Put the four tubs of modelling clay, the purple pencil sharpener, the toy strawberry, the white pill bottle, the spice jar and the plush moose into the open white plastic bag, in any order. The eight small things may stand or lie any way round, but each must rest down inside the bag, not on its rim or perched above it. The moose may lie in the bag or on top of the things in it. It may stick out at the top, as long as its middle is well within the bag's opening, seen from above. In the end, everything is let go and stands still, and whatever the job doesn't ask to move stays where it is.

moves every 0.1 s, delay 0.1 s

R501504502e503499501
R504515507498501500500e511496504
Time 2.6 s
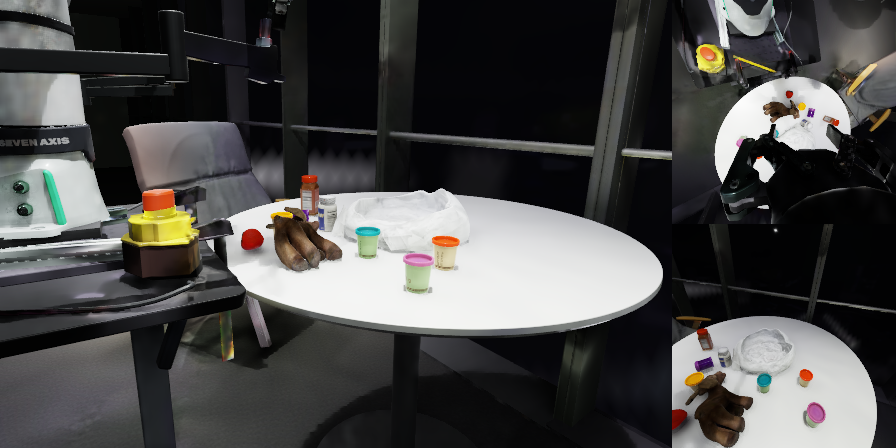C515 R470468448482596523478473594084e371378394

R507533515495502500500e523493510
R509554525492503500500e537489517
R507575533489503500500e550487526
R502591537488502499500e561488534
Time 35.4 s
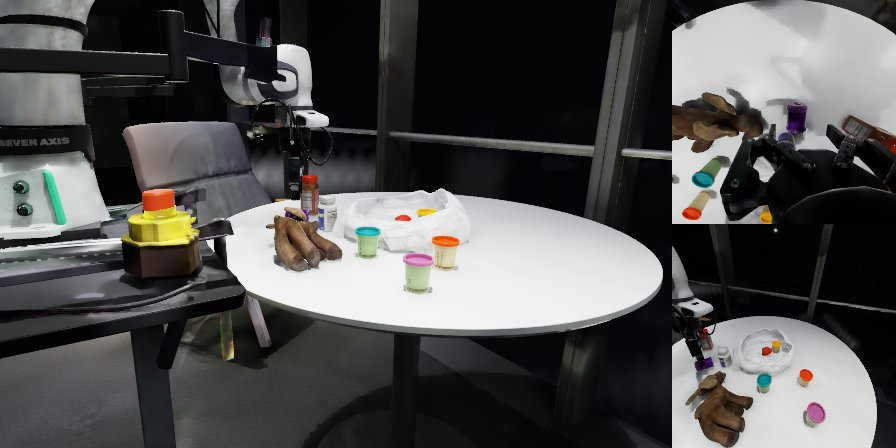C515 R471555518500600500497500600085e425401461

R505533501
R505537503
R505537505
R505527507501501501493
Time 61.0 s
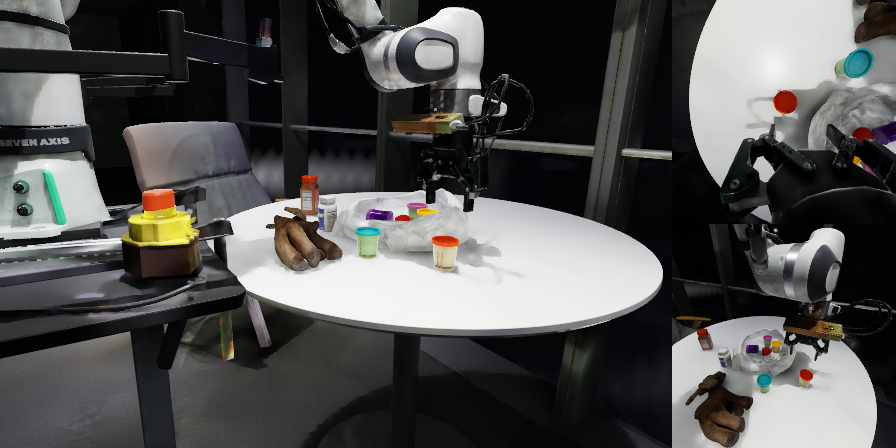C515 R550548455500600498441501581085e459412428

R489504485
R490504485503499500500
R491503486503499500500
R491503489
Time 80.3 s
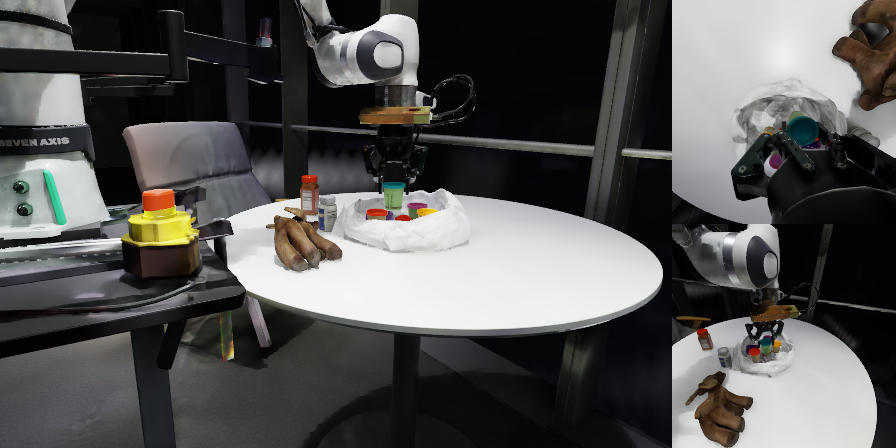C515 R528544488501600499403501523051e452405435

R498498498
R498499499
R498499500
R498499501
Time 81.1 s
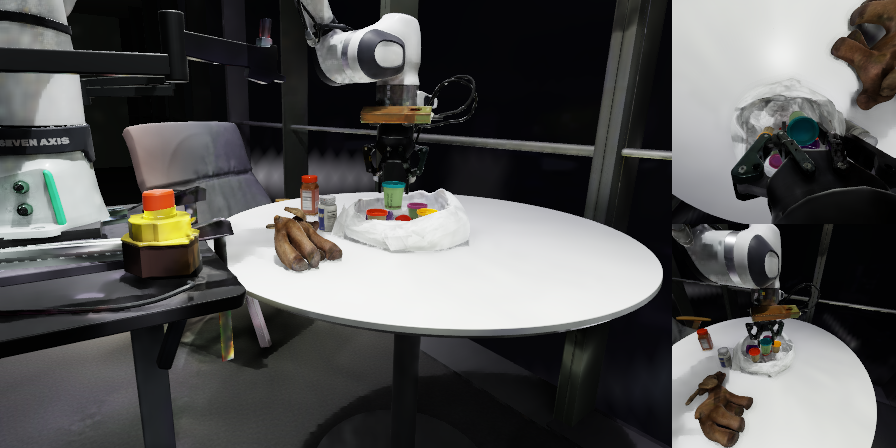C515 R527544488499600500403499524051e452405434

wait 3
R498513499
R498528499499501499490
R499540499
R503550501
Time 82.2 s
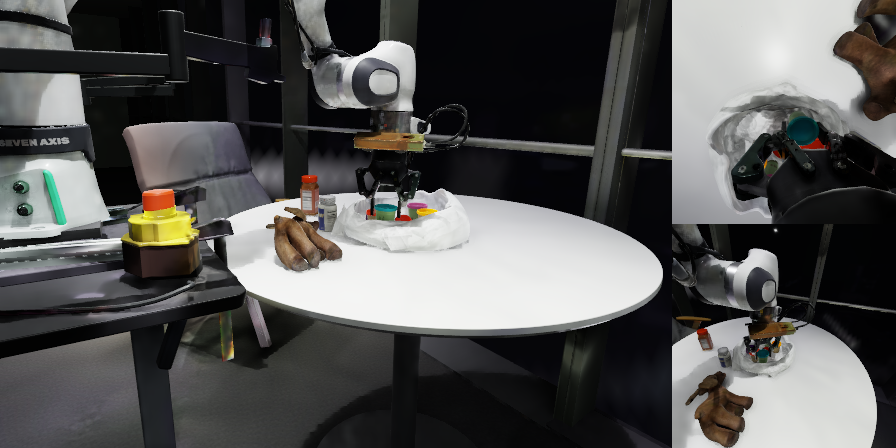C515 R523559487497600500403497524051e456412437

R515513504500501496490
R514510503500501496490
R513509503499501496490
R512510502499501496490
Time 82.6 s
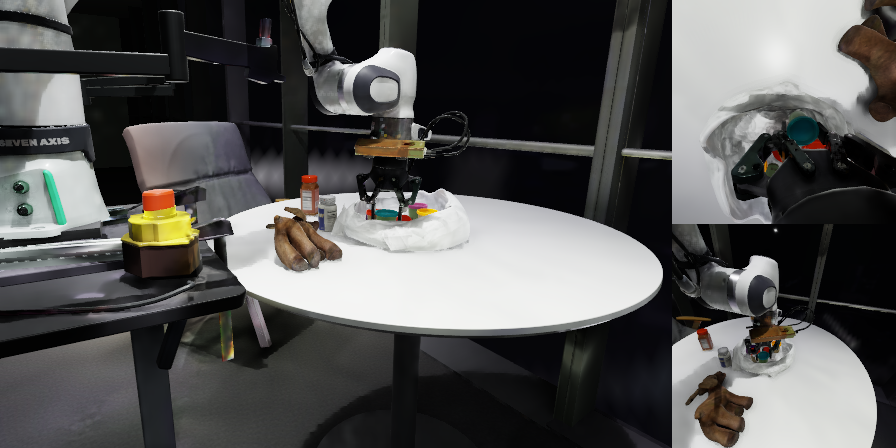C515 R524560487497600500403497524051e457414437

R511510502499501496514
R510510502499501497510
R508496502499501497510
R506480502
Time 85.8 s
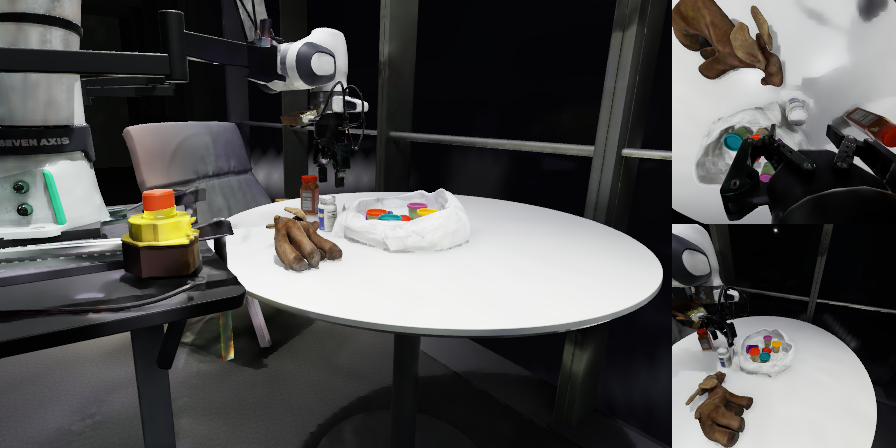C515 R492547514501600499455501589084e435400452

R493494494
R495495495
R497497497
R499499499
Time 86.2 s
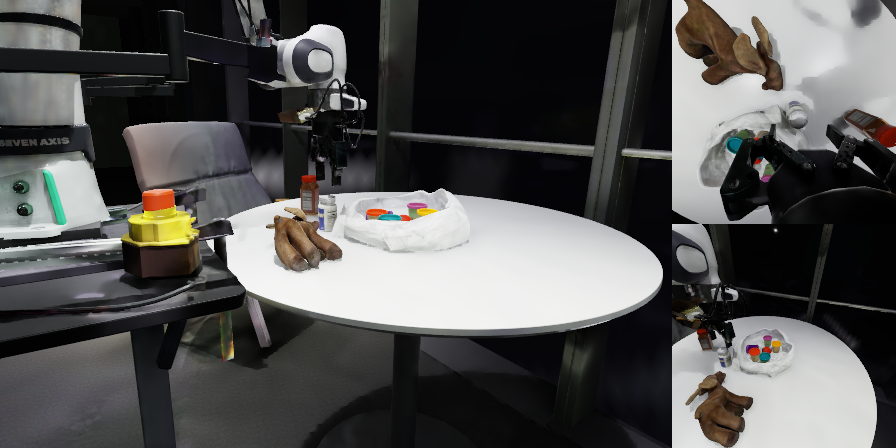C515 R491545512500600499456500590084e434399451

hold
R501502501
R501502501
R501502502
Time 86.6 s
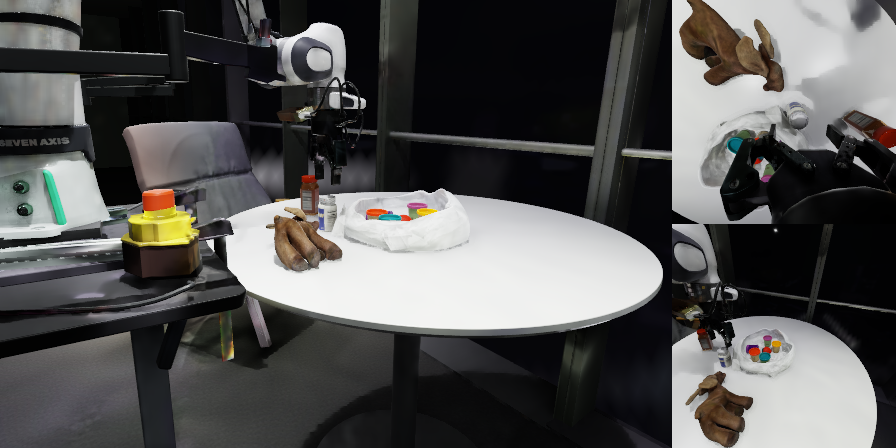C515 R490544512500600499455500589084e434398450

R500502502
R500502502
R500502502
R500502502
R500502502
R501502502
R501502501
R502501501
R502501501
R501500502
R501500502
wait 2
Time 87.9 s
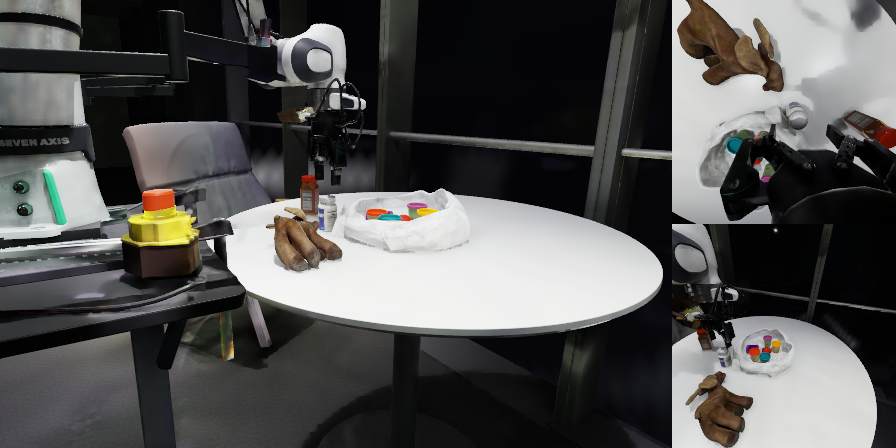C515 R490545512499600500455500589084e434398450

hold
hold
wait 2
R500511500500501500477
R500522501500501500477
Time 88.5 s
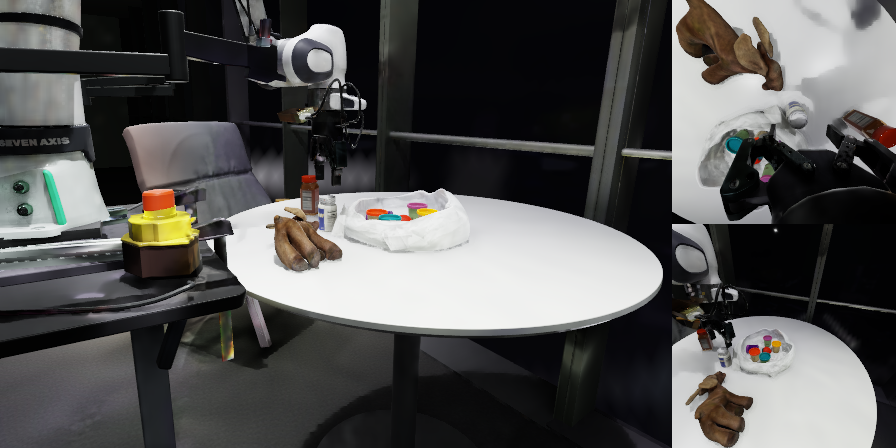C515 R490545512499600500455500589082e435399451

R500528501500501500480
R500530502500501499490
R501522502
R502513502
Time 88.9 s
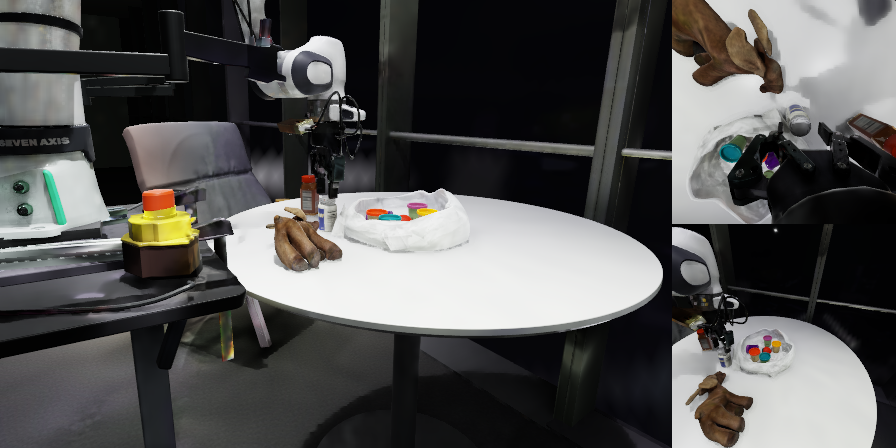C515 R490553512499600500455500589062e436402453

R502505502500501499495
R502501502500501499495
R502500501500501499492
R501501501
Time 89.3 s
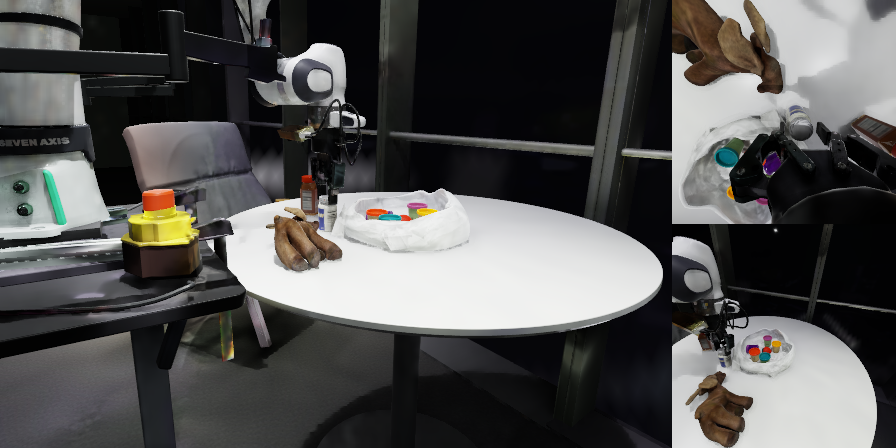C515 R490555512499600500455500589056e438404454

R501502500500501499494
R501502500
R501502500500501499460
R501502500499501499460
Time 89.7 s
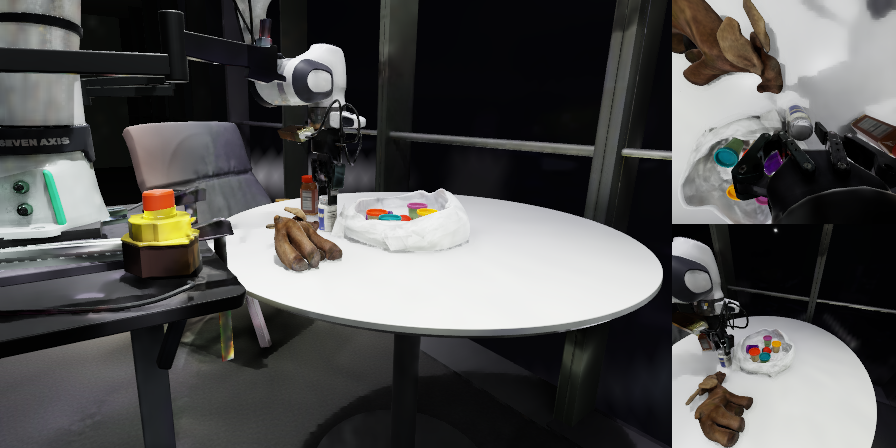C515 R490555513499600500455500589048e438404454

R501501500499501499460
R500501500499501499461
R500486500499500499461
R500471499499500499461
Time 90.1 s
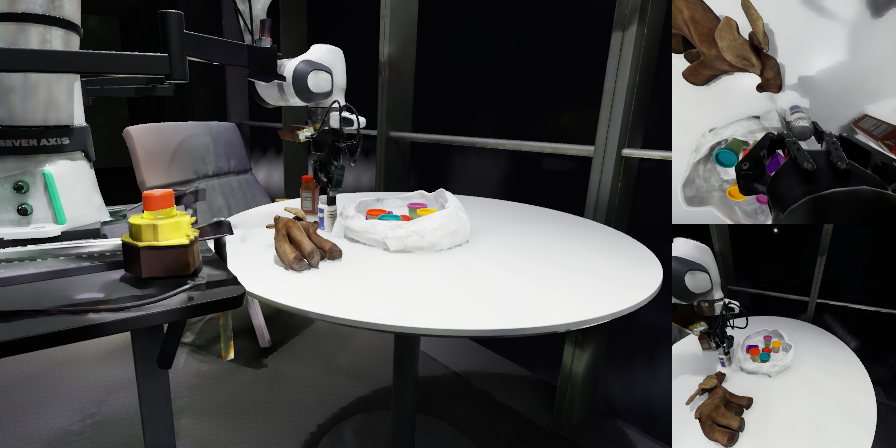C515 R490555513499600500456500590039e437404454

R501448499
R500427496
R498425493498494501490
R496431491498489501490
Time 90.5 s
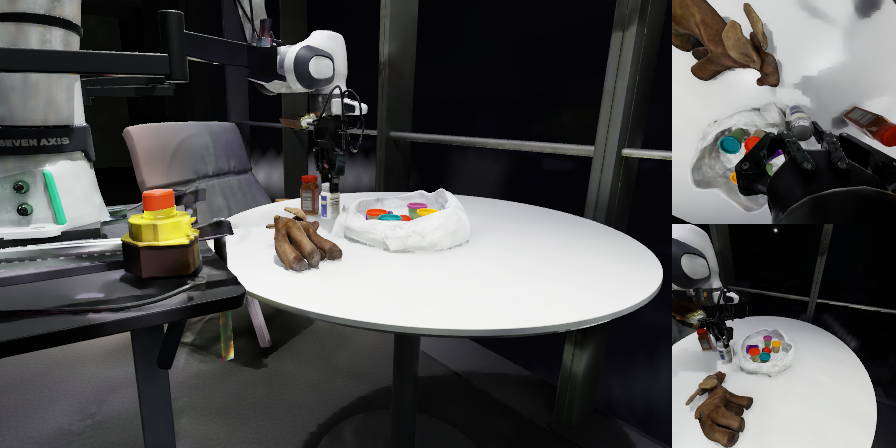C515 R492545515501600501456499590039e435400452

R500449490498484501490
R504464491498481501490
R516478495498478502490
R527486499498475502490
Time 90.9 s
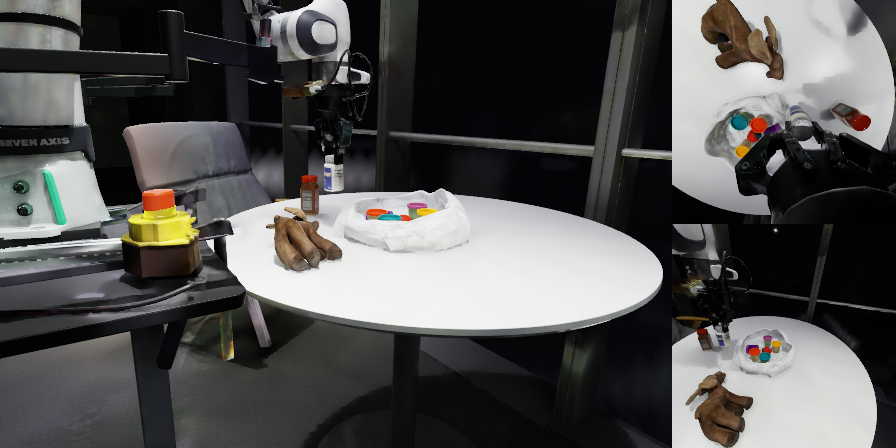C515 R495530516501600501443500582039e431393446

R538491504498473501490
R545495508498471501490
R547499511498470501490
R548501513498470501490
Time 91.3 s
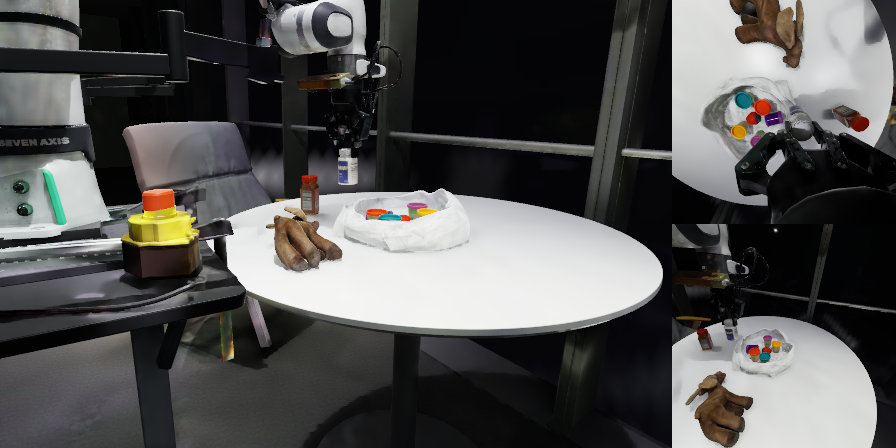C515 R504527517501600501426500568039e434396446

R548503514498470501490
R549505515498470501490
R536504511498477501490
R533506510498479501490
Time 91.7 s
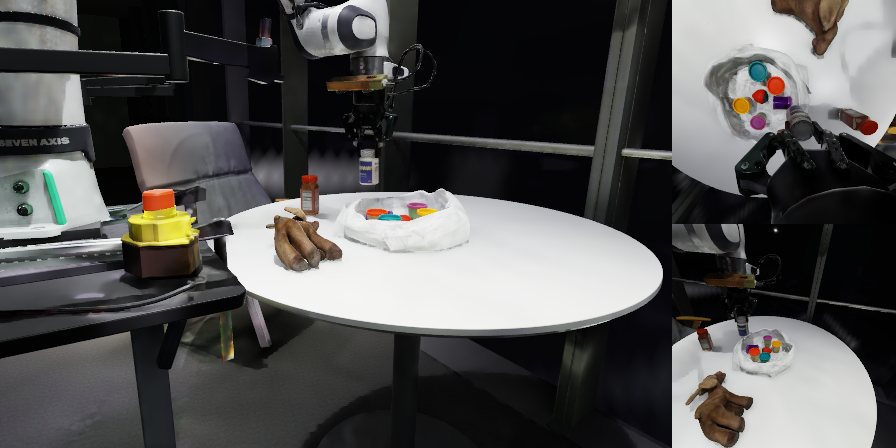C515 R519528522501600501410501543039e442404448

R529507508498480501490
R528507508498481501490
R522505505498485501490
R520505504499487501490
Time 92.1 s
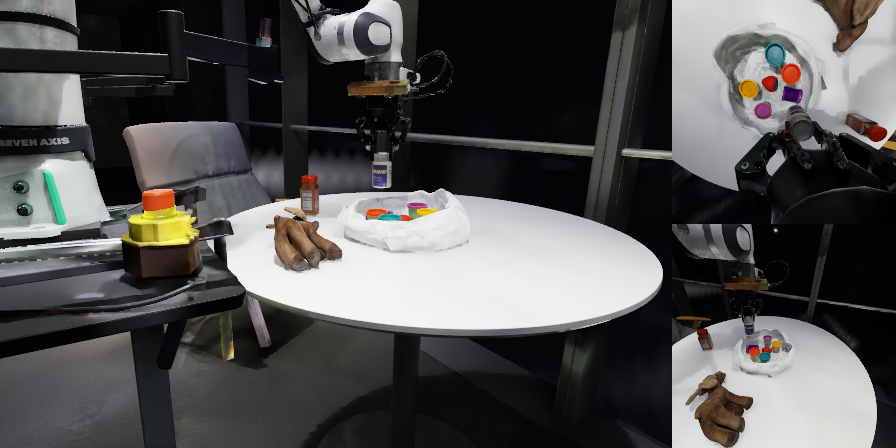C515 R526531525501600501404501528039e447411450

R517504503499488501490
R515503502499489501490
R514502501498490501490
R512502500498490501490
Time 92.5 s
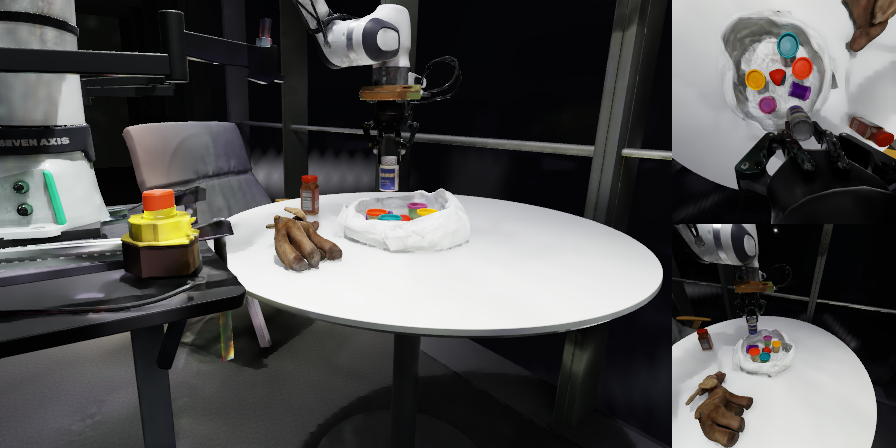C515 R530533526501600501402501520039e450416451

R511502500498491501490
R511502500499491501490
R511501499499491501490
R509500498499493501490
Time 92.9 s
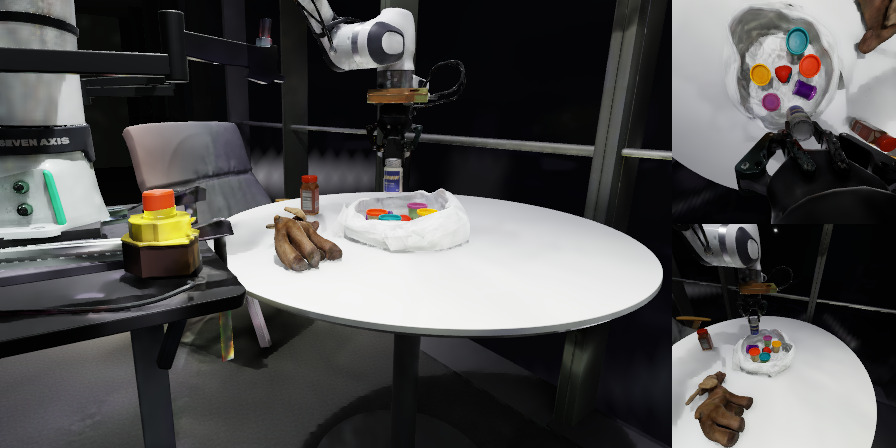C515 R532535527501600501401501514039e452419452

R506498497498495501490
R504497497498496501490
R502496497498496501490
R501495497499496501490
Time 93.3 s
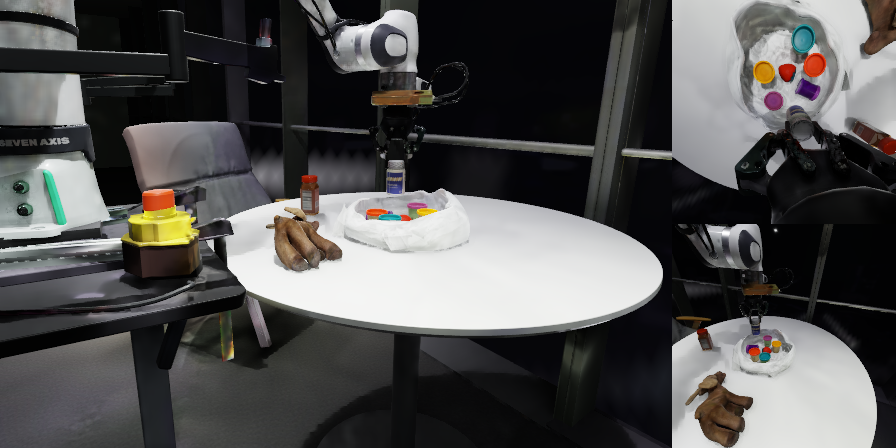C515 R533535527501600501401501512039e453420452

R501496496499497501490
R501496496
R501497496
R500498498
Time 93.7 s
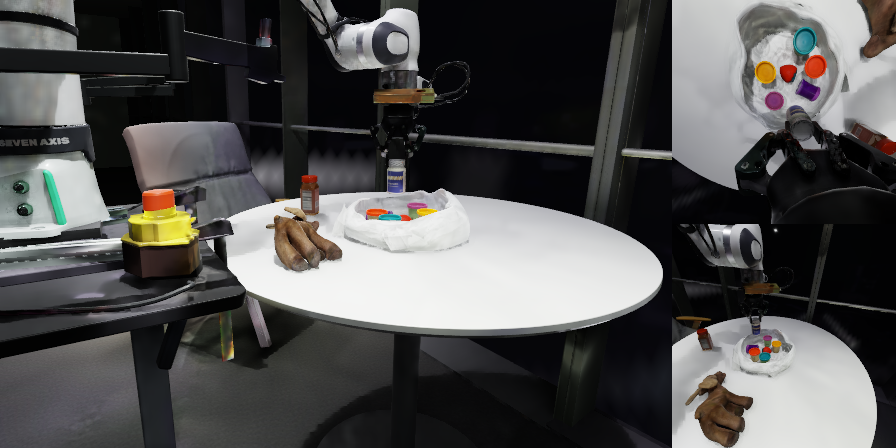C515 R534534527500600500400500510039e453421451

hold
hold
hold
hold
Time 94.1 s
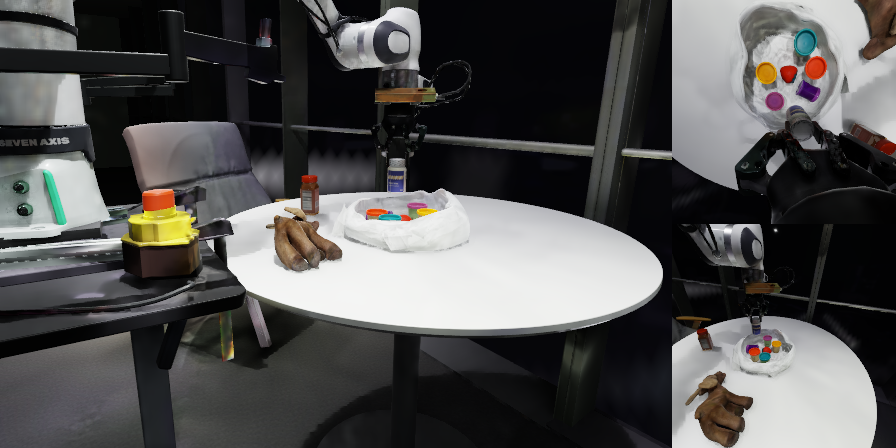C515 R534534527500600500400500509039e454421451

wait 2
R501515499
R502530498
R502530498
R504539500
R507542502
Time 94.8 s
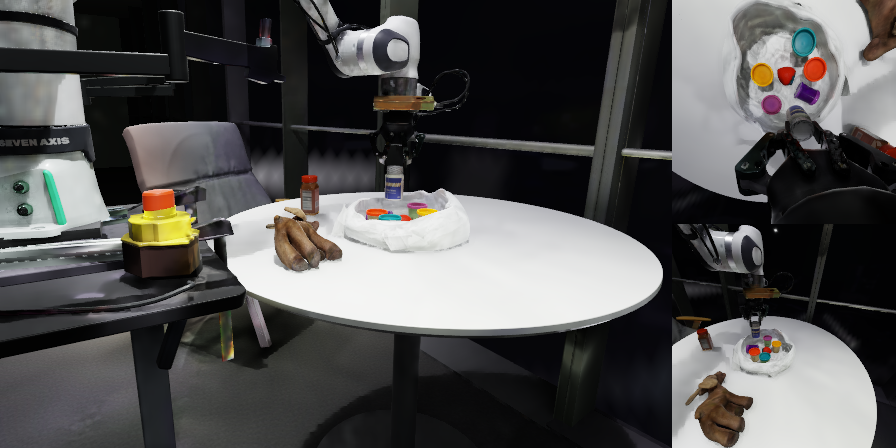C515 R532540525498600499400498509039e454423452

R509541503
R510540503
R510528504
R510517504501500497490
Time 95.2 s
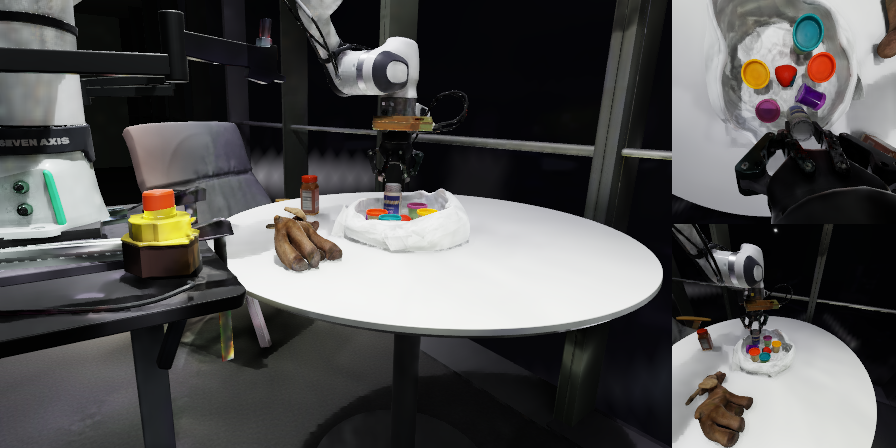C515 R532552525497600499400497509039e456429453

R510508504501500497490
R510503504501500497490
R509503504500500497490
R507504503
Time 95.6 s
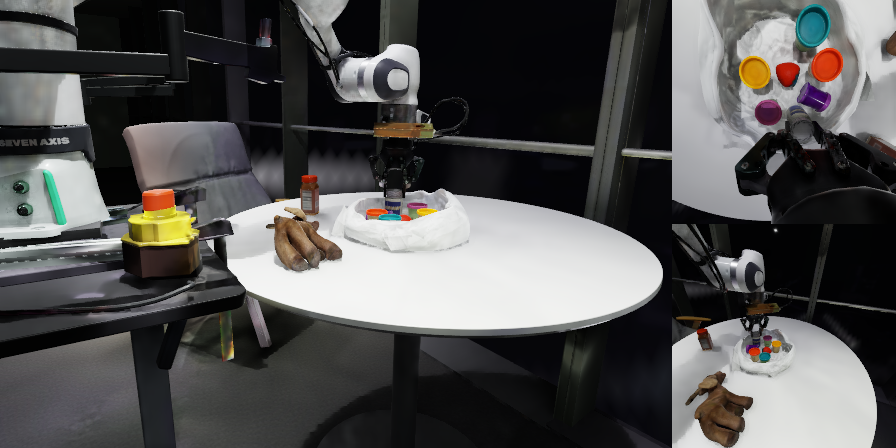C515 R533553526498600499400498509039e457432453

R505504502500500497514
R503504501500500498510
R502493501500500498510
R500482502
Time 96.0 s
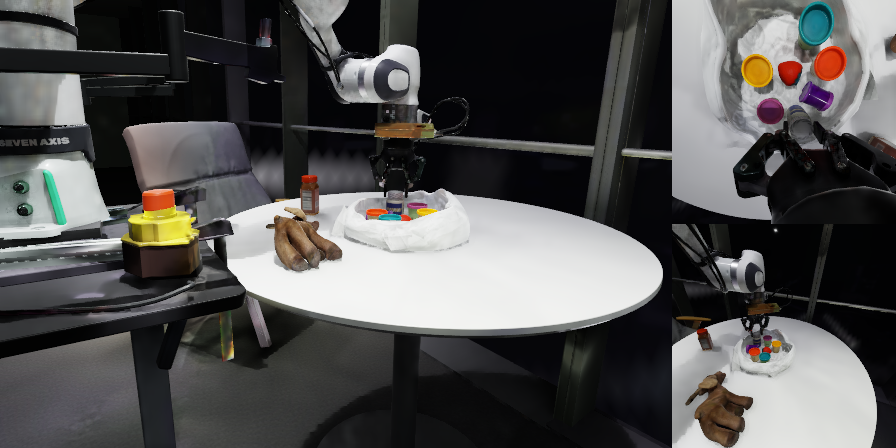C515 R534554526499600499400499509047e457432454

R490474506
R480468508
R462461513499501500535
R446457516499501501535
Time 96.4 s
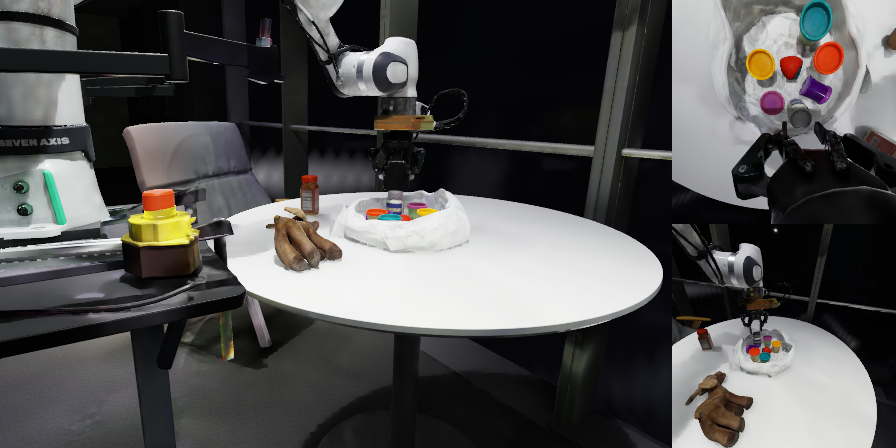C515 R533548529501600501400501508050e455429454

R436454518499502501533
R431453517498502501523
R434460513498502501514
R438469509498503502505
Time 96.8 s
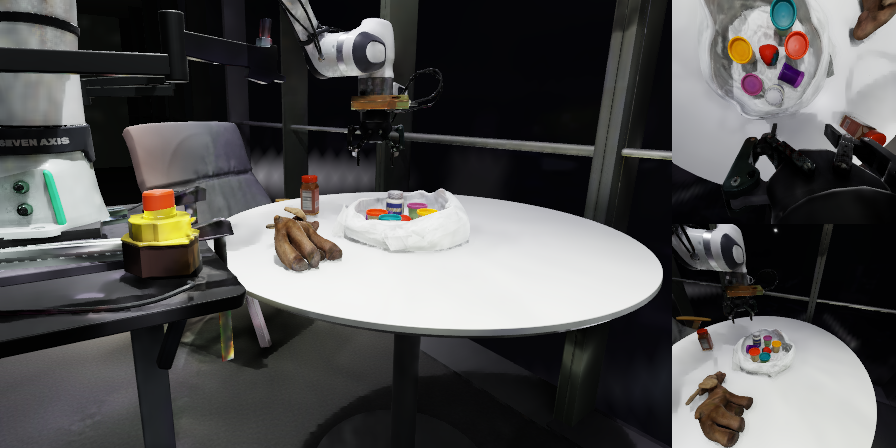C515 R519536539501600501400501507082e448419456

R449479502498503502500
R452488502498503502500
R452494503499503502500
R452497506499502501500
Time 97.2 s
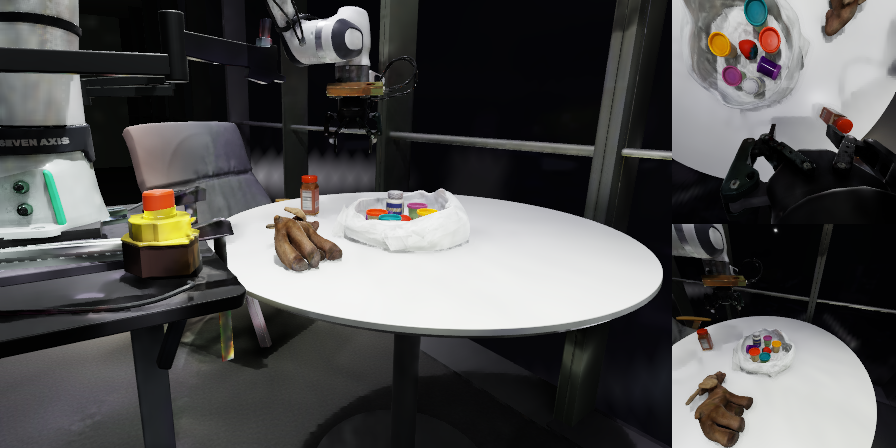C515 R504530544501600500400501507084e441411457

R450503509
R451507512
R455510511
R468507505
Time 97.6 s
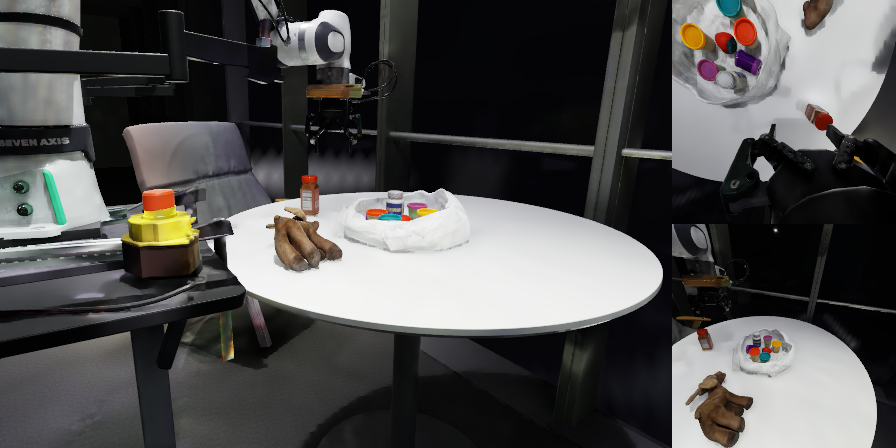C515 R492532549500600499400500507084e438409459

R474508503
R479508502
R481508502
R482509502
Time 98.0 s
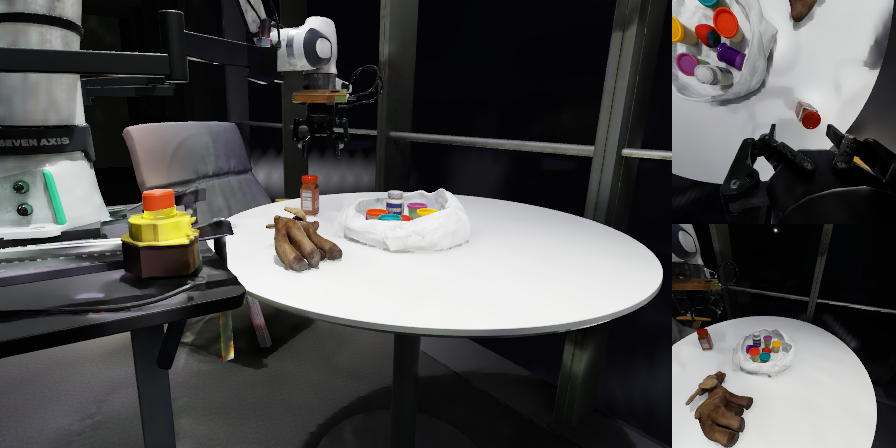C515 R484535552500600499400500507084e436409461

R483508502
R486508502
R488508502
R489508502
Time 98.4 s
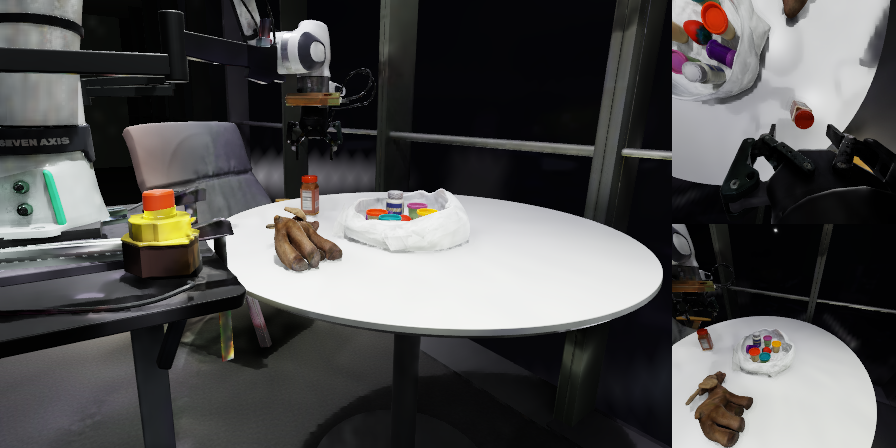C515 R481536553500600499400500507084e435410462

R489508502
R489508502
R492506500
R494504499
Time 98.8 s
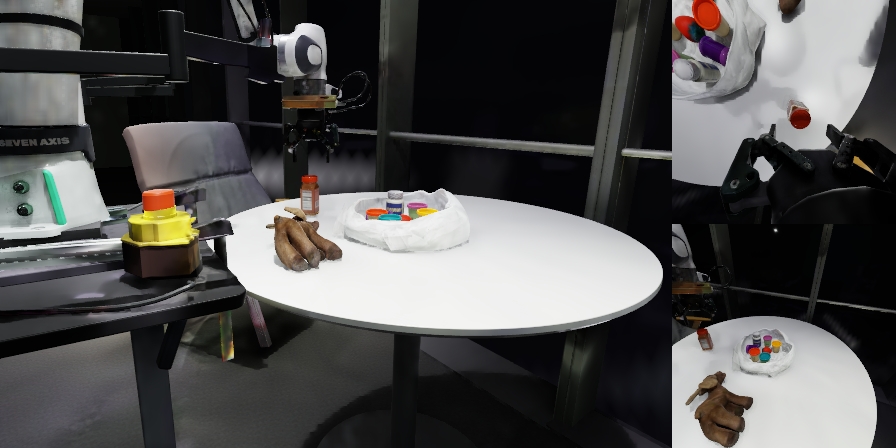C515 R478538554500600499400500507084e434410463

R496503498
R497502498
R497502498
R497502498
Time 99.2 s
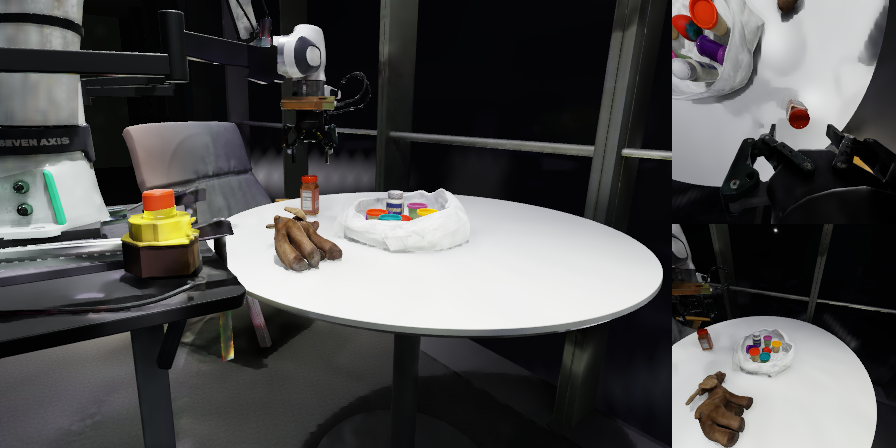C515 R478539554500600499400500508084e434410463

R497501498
R498499498
R499498499
R500497499
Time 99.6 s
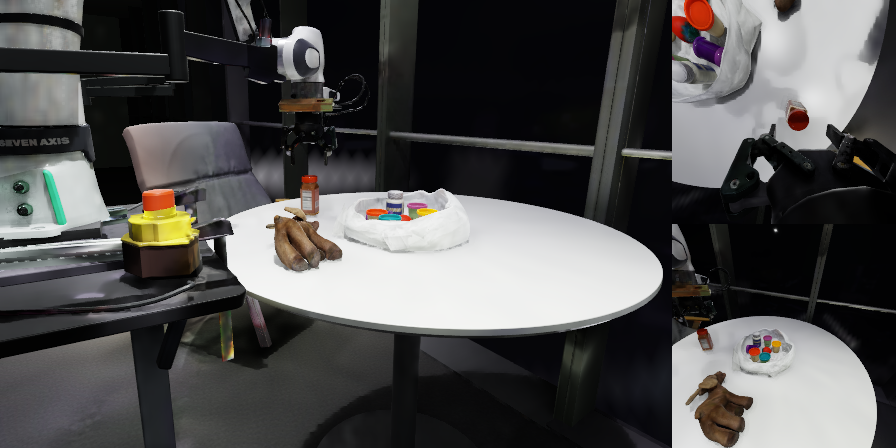C515 R477540554500600500400500509084e434410463

R500497499
R500497499
R499498499
hold
hold
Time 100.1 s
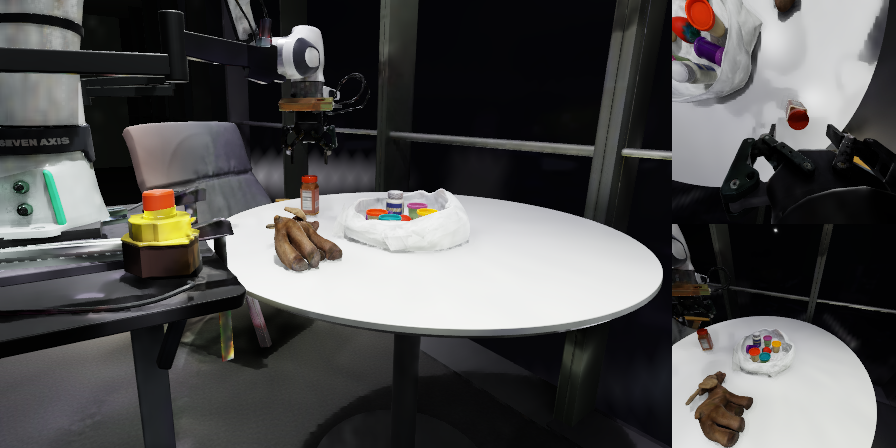C515 R477539554500600500400500509084e434410463

hold
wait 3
R501512501
R501524502
R501531502
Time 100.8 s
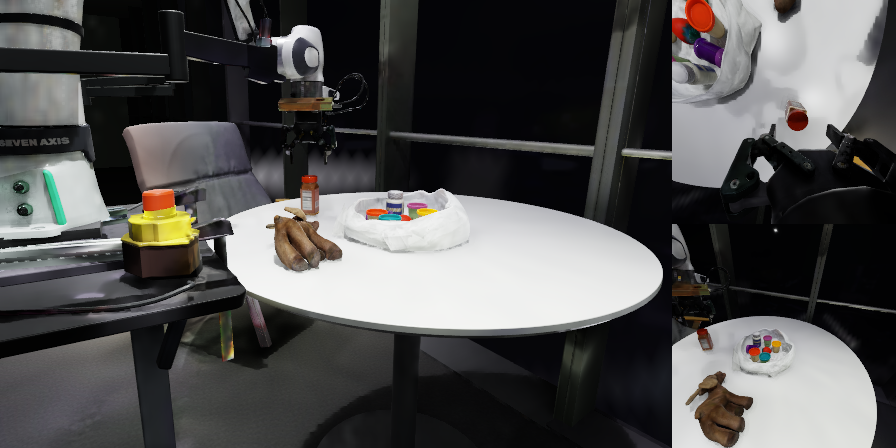C515 R477540553500600499400500509084e434411463

R502535504
R504529504500501500493
R505520505500501500493
R507512506501501499487
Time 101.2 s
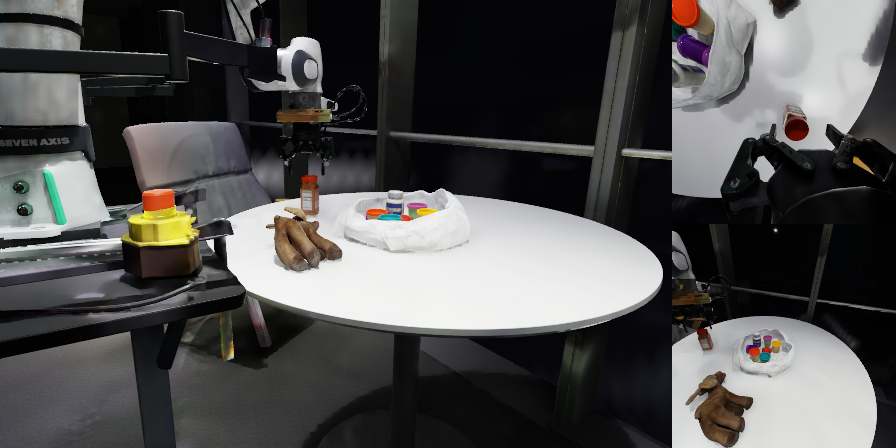C515 R475547552499600499400499509077e435413464

R508507508501501499492
R508507507501500499486
R508507507501500499492
R508508506500500499487
